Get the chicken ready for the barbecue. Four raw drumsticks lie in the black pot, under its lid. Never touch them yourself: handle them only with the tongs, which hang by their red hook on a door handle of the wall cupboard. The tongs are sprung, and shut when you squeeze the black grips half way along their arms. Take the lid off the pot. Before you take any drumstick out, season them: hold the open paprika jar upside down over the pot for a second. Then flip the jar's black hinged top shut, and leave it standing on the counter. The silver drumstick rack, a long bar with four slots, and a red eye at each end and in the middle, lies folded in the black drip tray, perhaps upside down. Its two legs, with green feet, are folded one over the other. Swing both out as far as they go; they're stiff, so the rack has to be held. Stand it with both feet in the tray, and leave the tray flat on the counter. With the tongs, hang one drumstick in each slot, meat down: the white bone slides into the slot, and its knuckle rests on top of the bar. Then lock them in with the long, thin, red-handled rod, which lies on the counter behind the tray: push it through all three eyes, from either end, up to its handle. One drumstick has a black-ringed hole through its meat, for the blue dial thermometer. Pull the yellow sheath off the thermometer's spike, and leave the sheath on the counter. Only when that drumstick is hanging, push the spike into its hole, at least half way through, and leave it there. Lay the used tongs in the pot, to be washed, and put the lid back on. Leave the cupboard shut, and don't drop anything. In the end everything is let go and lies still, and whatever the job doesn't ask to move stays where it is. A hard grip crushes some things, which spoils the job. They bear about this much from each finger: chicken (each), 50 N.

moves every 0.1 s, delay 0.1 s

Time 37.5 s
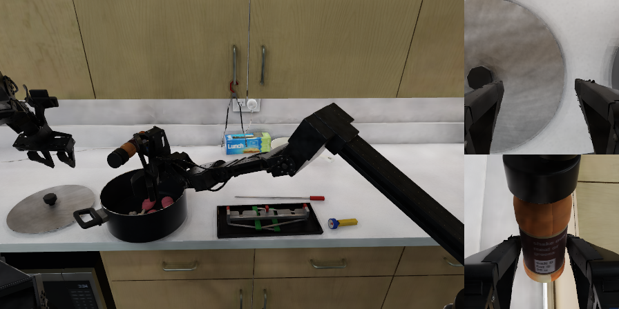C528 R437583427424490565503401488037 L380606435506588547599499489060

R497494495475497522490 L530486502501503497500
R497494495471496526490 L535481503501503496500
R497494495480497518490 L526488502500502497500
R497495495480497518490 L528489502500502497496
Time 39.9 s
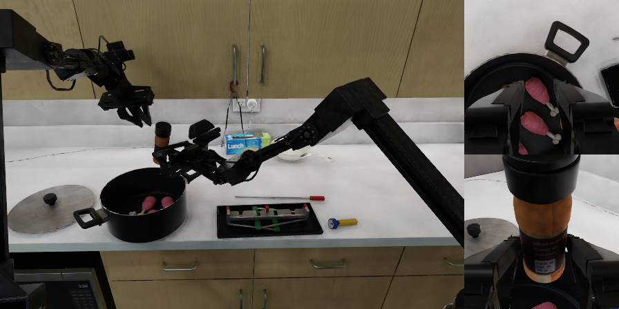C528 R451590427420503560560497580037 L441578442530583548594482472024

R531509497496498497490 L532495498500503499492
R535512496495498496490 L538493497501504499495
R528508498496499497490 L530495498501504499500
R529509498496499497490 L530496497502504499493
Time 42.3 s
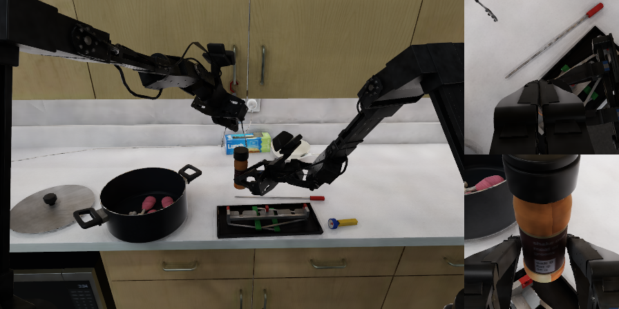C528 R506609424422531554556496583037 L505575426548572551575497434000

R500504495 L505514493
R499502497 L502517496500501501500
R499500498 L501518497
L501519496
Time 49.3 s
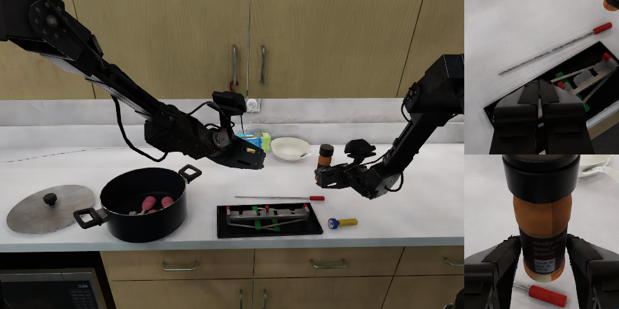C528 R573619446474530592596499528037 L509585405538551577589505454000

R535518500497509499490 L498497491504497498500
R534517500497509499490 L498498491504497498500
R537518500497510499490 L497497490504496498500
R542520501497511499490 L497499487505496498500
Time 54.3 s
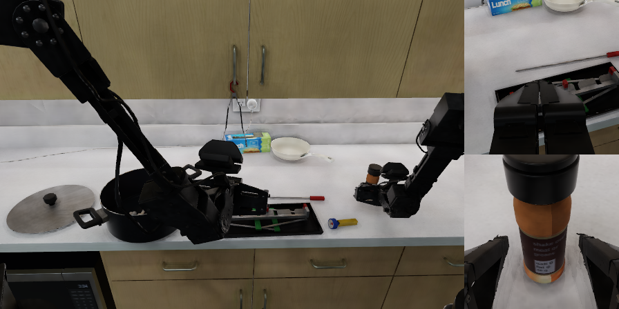C528 R616639451514532594599498486059 L504586381522525594597502477000

R492484465499499499500
R488477468494497495500
R483475470489495492500
R477479475485492489500
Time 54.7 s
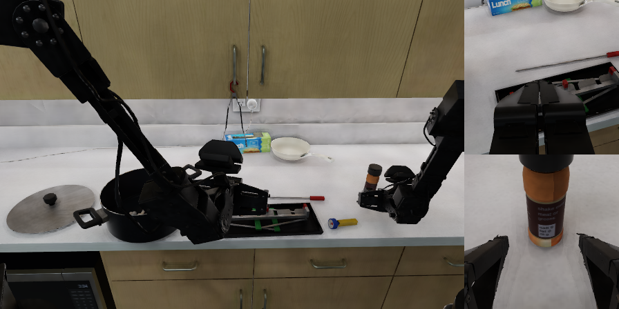C528 R614636440514537592599495487059 L504586381522525594597502477000

R471483480484489489500
R466489485483487490500
R467490490484487490500
R465492495484486489500
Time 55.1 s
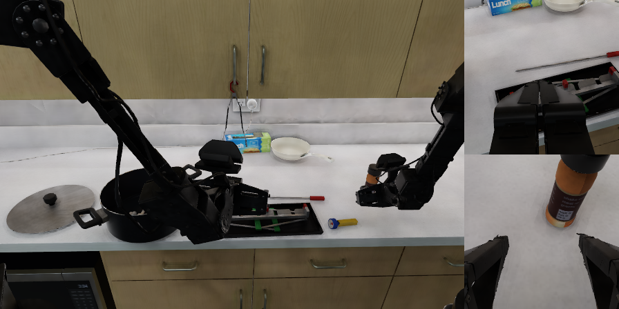C528 R608632434511550586598481499059 L504586381522525594597502477000

R465494499484486489500
R463495504485485490500
R463494510486484490500
R463492515488484490500
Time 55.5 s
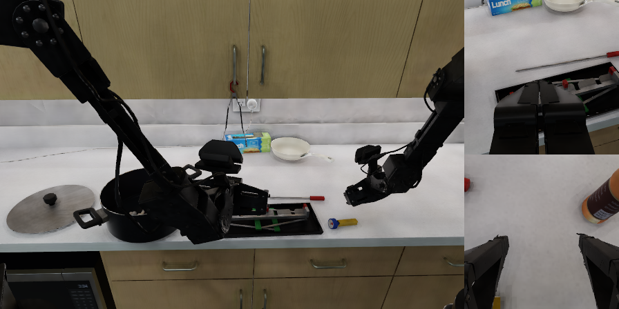C528 R597632432505567574593469522059 L504586381522525594597502477000

R461490517488483490500
R458489519488483490500
R458488520488482489500
R470489515493488493500
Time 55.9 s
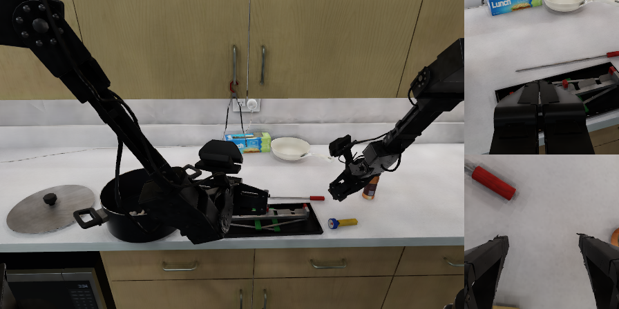C528 R585631437502578563582463544059 L504586381522525594597502477000

R468492512493489495496
R465494512491488494500
R469497509493490495500
R463497508492488495500
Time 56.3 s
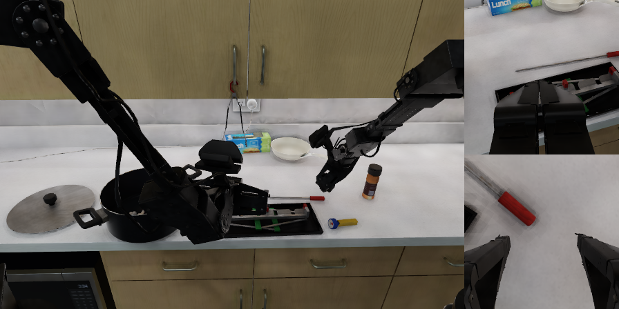C528 R575628441501583555572461558057 L504586381522525594597502477000

R460497507490486493500
R467497506492488495500
R463496503492487495500
R459495502491486494500
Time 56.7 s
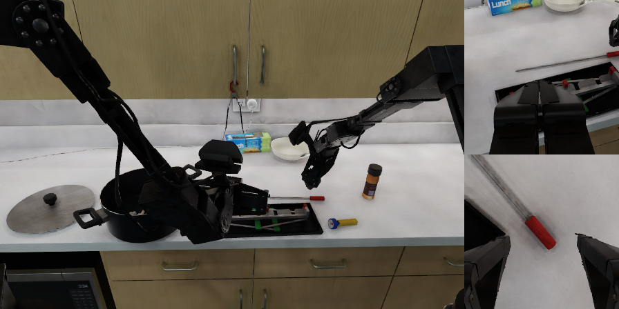C528 R565626443500588547560462571057 L504586381522525594597502477000

R466495501493488495500
R461494498492487495495
R459494495490485495495
R467495495492488496500
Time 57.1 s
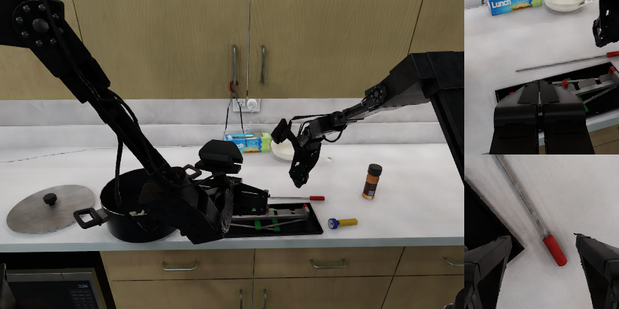C528 R554625443500593538546466582054 L504586381522525594597502477000

R463496490492486496500
R462495486490484496500
R471495489493488497500
R468496485492487497500
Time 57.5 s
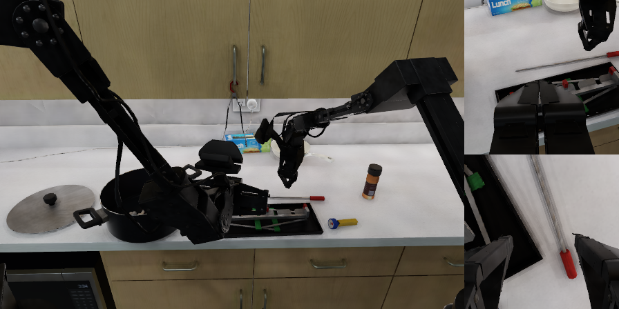C528 R544624440501596528531473591052 L504586381522525594597502477000

R467495480490484497500
R466496473487482497500
R466496469487481497500
R475498477491487498500
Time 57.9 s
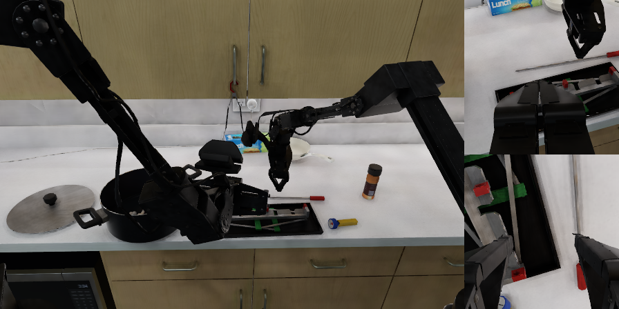C528 R536623433501599516513484598052 L504586381522525594597502477000

R481500479492489499500
R485501479493489500500
R486501478492489500500
R488507482494492500500
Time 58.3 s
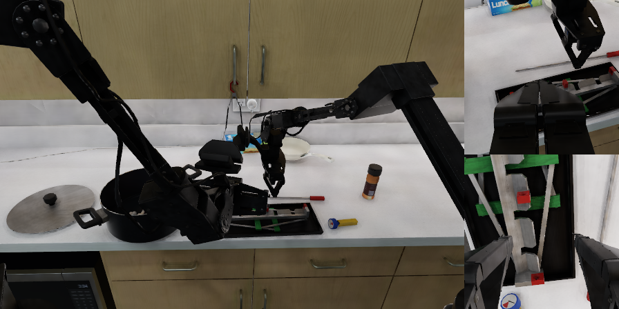C528 R531623427502600508501492600052 L504586381522525594597502477000

R491510488496495500500
R493512491498497500500
R495511493498497500500
R494511493498497500500
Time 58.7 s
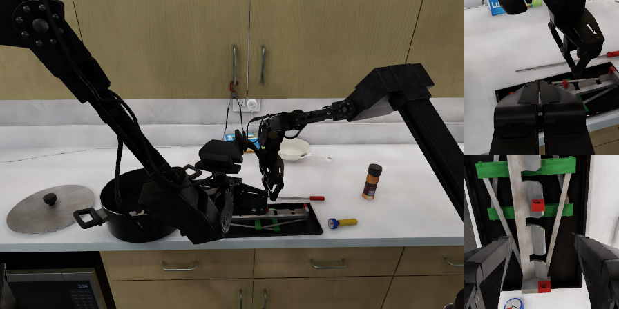C528 R530625424502600504496496600052 L504586381522525594597502477000

R495511493498497500500
R494510493
R494509493
R495506493
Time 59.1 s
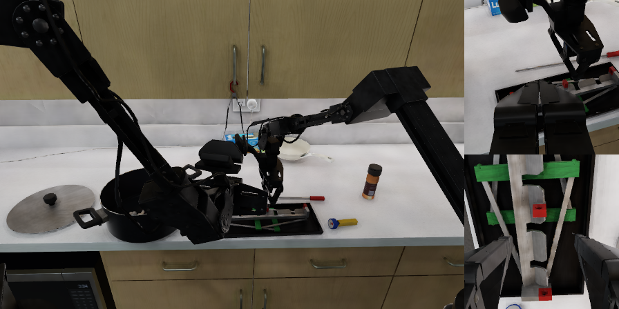C528 R529628424501600503495497600052 L504586381522525594597502477000

R494504494
R495503493
R494502494
R494502494
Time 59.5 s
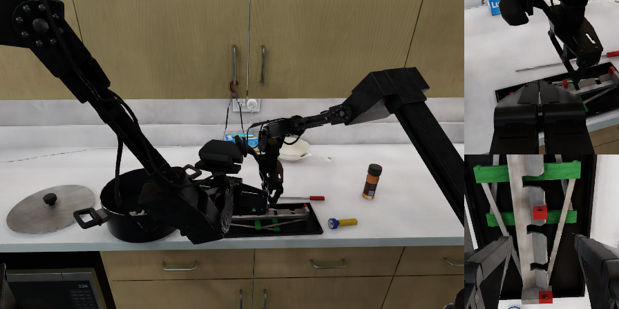C528 R530629424501600503495497600052 L504586381522525594597502477000

R495502493
R495501495
R497501497
R499500498
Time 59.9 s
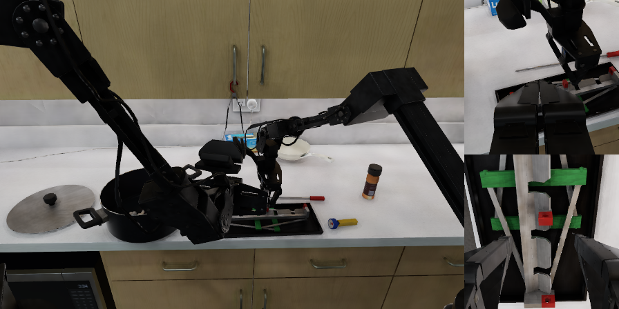C528 R528630422501600503493498600052 L504586381522525594597502477000

hold
hold
R499508497
R499516496
R498520495500500500495
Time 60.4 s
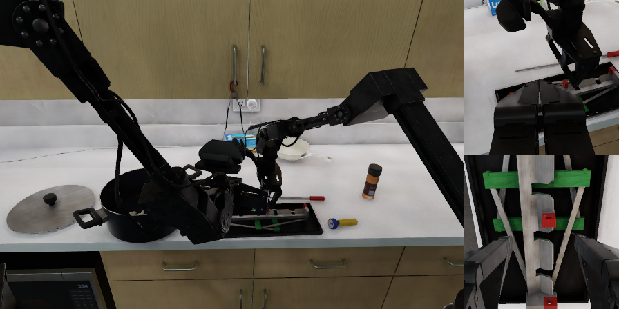C528 R528630422501600502493498600052 L504586381522525594597502477000

R498520497500501500495
R499514498
R499512500
R499510502
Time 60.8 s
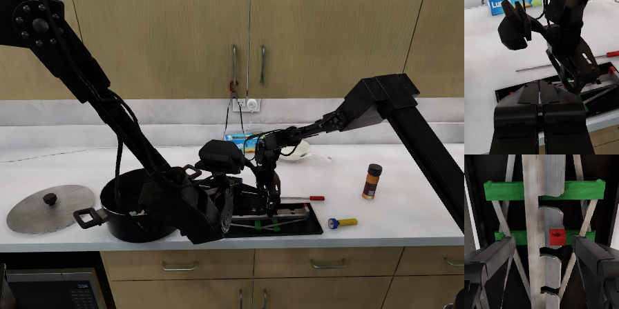C528 R528637420502600501492499600048 L504586381522525594597502477000

R499511502
R499506502
R499505503
R498505504
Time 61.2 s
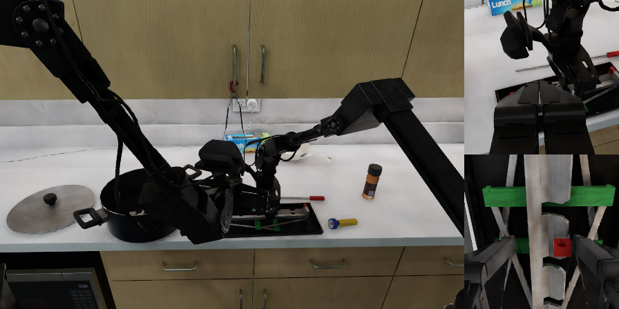C528 R528641419502600501492499600048 L504586381522525594597502477000

R499506504
R499506504
R498504505
R498502504
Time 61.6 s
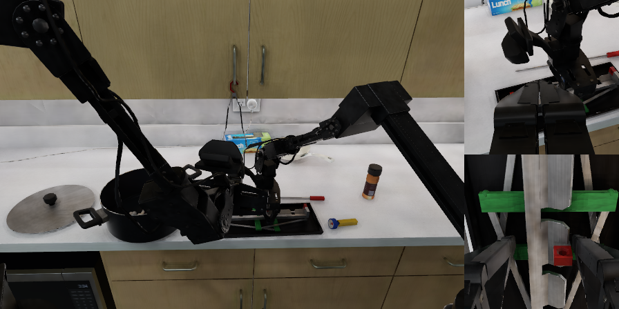C528 R528644419502600501492500600048 L504586381522525594597502477000

R499500504
R499499504
R499499504
R499499504
R499499504
R498497504
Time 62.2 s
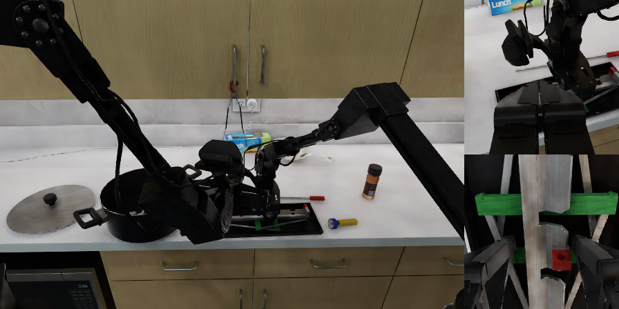C528 R528644419502600501493499600048 L504586381522525594597502477000

R499498503
hold
hold
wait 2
R501500500501500500460
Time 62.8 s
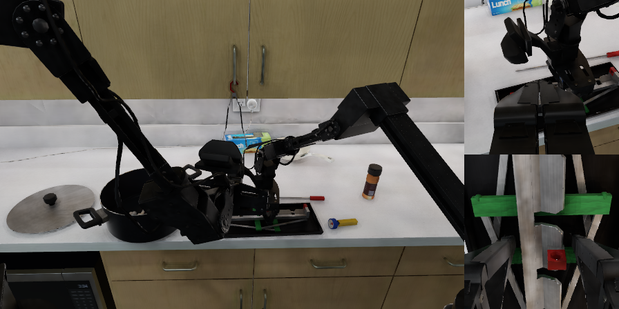C528 R527644420502600502493499600048 L504586381522525594597502477000

R500500500500499500460
R500500499500499500467
R501500499500500500468
R501500499500500500468
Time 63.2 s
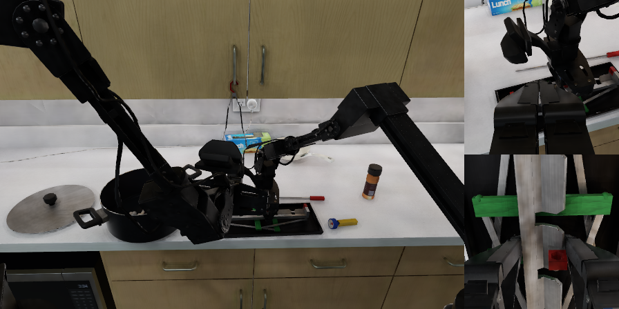C528 R527644420501600502494498600033 L504586381522525594597502477000

R500500500500499500468
R500485499500500500490
R501470499
R500465500500501500490
R499455503502505500490
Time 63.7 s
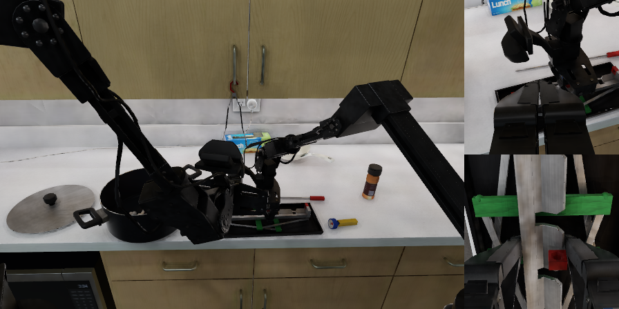C528 R528641419502600500494500600033 L504586381522525594597502477000

R499451502502509500490
R498446502502511501490
R498459502502507501490
R498461501502507501490
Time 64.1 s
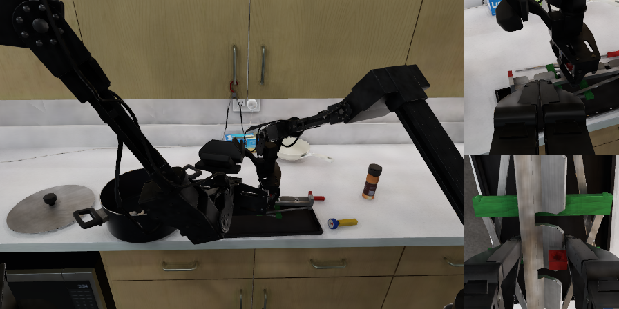C528 R528630419503600500503500600033 L504586381522525594597502477000

R498457500501510500490
R498448500502512501490
R498458502502508501490
R497456503503508501490
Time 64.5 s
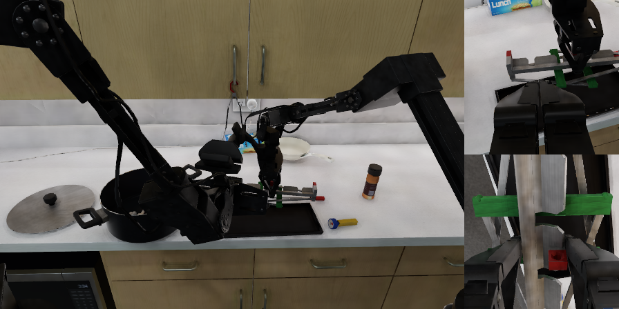C528 R529618418503600499515500599033 L504586381522525594597502477000

R498453503503510501490
R497445503503512501490
R497455505504508501490
R498455504503508501490
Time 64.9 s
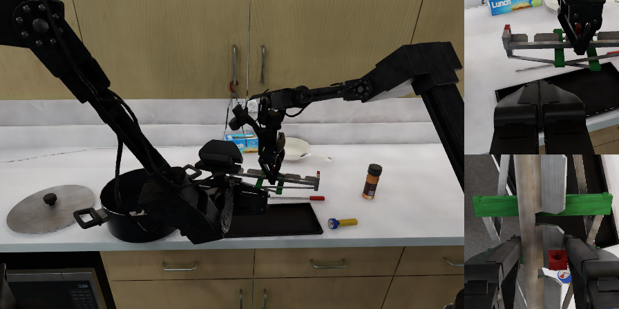C528 R529606417504600499527500596033 L504586381522525594597502477000

R498451503503510501490
R497444502503512501490
R497455503504508502490
R497471503504525501490
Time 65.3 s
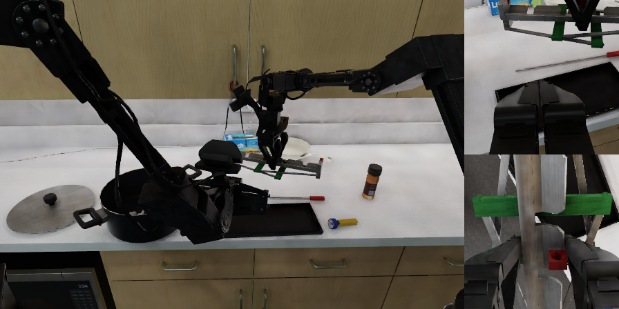C528 R529595416504600498539500592033 L504586381522525594597502477000

R498481504504545501490
R498485505503556500490
R499486505503557500490
R501487506503557500490
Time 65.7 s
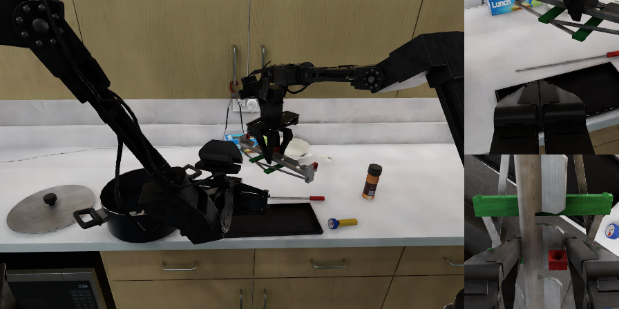C528 R528592416504600498576499565033 L504586381522525594597502477000

R501489505503557500490
R503489506503553500490 L512492499
R503488506503548501490 L524483500499499500500
R504488506503539501490 L531478500
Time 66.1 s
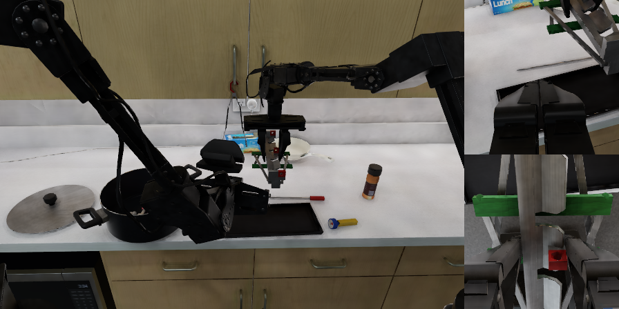C528 R527592415502600496600497491033 L505586382521526594598503478000

R505489505503544500490 L533477503499499498500
R505488504503552500490 L532479508499498498500
R505488504503558500490 L527485515
R506488504503558499490 L522493519
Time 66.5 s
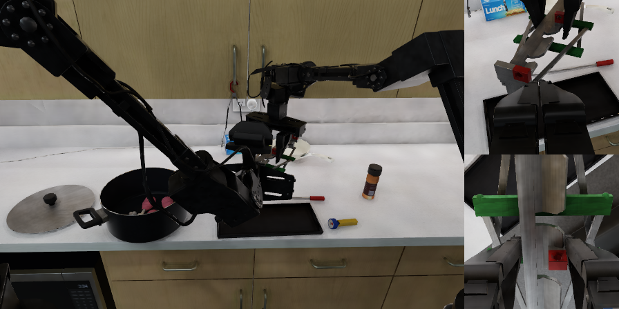C528 R526592416501600496582497443033 L514580383519527594598503479000

R506489504502554500490 L515500521
R507488504502546500490 L509501523
R506489504503538500490 L506501520
R506490504502523499490 L505499514
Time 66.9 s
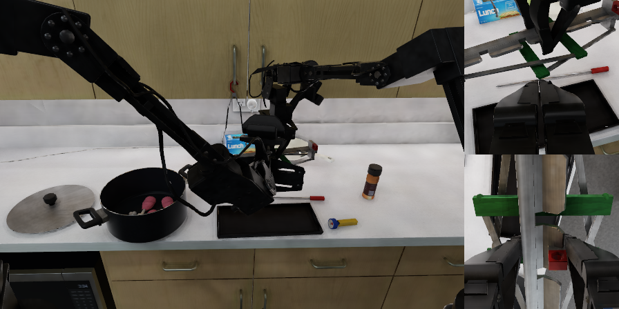C528 R526591416499600497521497402033 L520580390519528594598502480000

R506490504502510499490 L505498511
R506490503502503500490 L505498511
R505490504 L505499511
R505490503 L504499511
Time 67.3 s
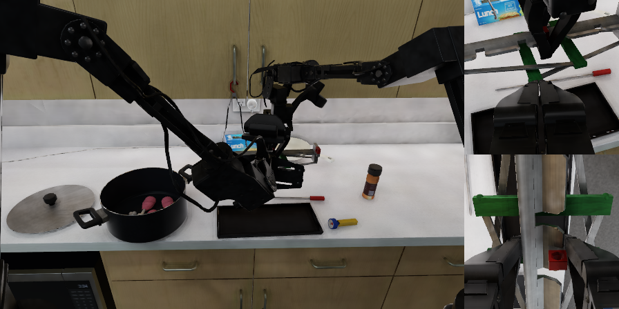C528 R526591416499600497508497400033 L520581393519528594598502479000

R506490503 L505499511
R505492503 L505498511
R504496502 L504497509
R502497501 L503497506
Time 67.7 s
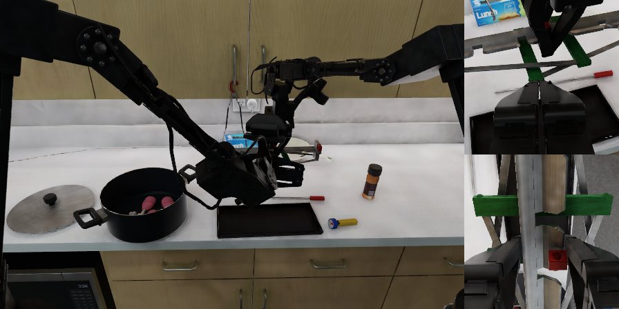C528 R527589417498600499507499400033 L521582396519528594598502479000

L502496505
L502496504
L502495503
L502496503
L502496503
L502497502
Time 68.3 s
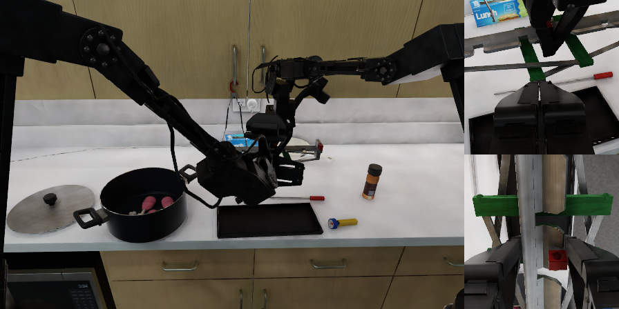C528 R527589417498600499507499400033 L521582396519528594598502479000

L501498502
hold
hold
hold
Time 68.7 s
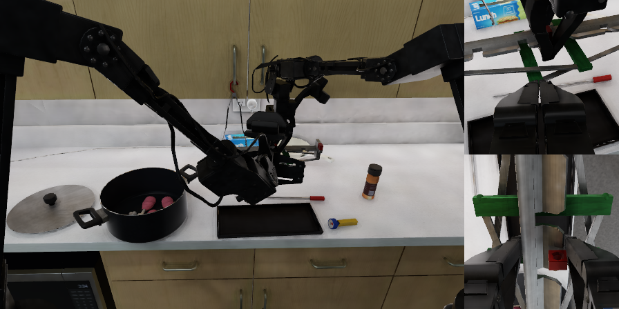C528 R527589417498600499507499400033 L522581397520527594598502479000

hold
L501505507
L502509514500501500500
L502512519
L502512521500502500500
L503510518
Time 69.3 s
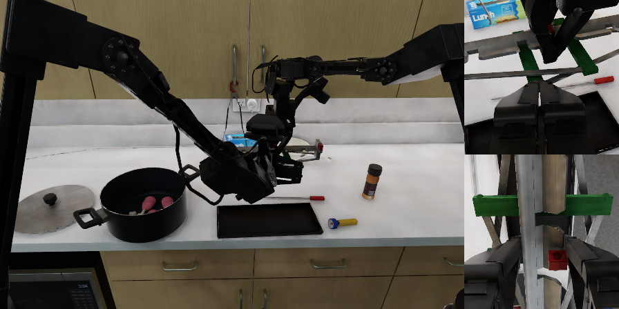C528 R527589417498600499507499400033 L522584402520527594598501478000

L504507515
L503509509
L502513504
L503519502499501500500
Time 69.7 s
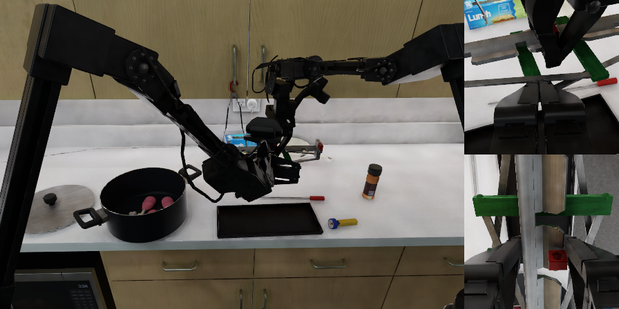C528 R527589417498600499507499400033 L523587406522528594597501477000

L505526503498502501500
L513530507497503501500
L519530511497503501500
L525529512497504501500
